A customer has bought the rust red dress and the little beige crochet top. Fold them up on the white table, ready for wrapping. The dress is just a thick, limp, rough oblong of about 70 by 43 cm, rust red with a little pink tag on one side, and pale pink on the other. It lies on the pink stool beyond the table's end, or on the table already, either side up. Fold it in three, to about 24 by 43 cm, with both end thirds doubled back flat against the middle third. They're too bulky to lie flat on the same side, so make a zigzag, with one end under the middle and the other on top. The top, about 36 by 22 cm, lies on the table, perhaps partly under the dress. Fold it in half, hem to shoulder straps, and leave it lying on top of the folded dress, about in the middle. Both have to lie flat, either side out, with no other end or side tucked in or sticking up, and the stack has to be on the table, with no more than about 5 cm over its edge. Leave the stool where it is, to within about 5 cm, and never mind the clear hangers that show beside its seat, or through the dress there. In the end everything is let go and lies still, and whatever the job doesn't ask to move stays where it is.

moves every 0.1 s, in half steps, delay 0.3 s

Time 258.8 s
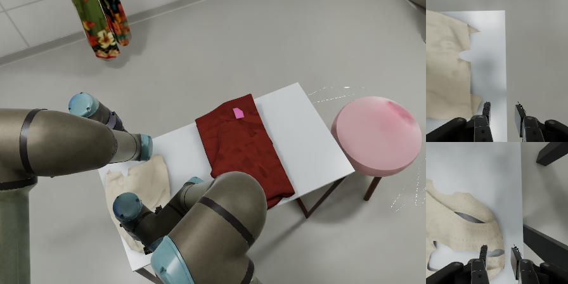C565 R447818309504599490534490406033 L424806394516597516470489595034

L496524491
L499506497
hold
hold
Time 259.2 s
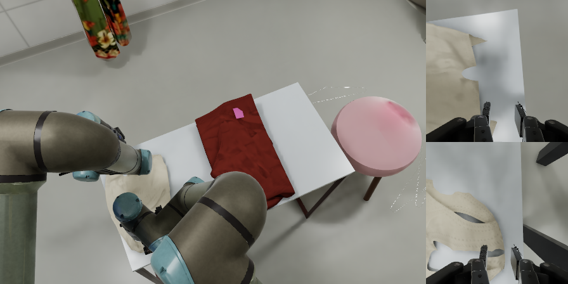C565 R447818309504599490534490406033 L423818390518597515477490597034

hold
L498504499
R500502500 L498506499
R500504500 L500506500
R500506500 L499504502
R499506502 L500504504
R499504502499502502500 L498506503
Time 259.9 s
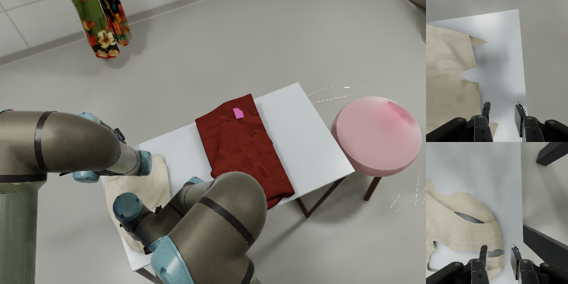C565 R447819309504599490534490406033 L423819389518597515477490597034

R499504502 L501506503
L500504500
R499504502 L501504503
R499504502 L501504503
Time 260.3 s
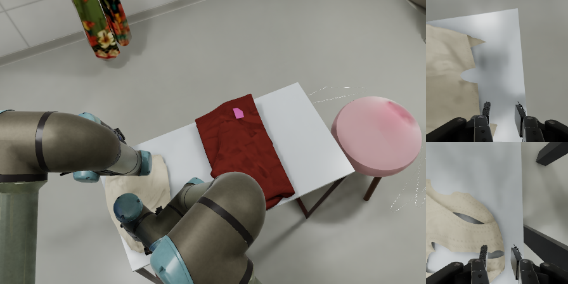C565 R447820309504599490533489406033 L423820390518597515477490597034

R499504502 L501506503
R499504502 L499504502
R499504502 L499506502
R499504502 L498506503
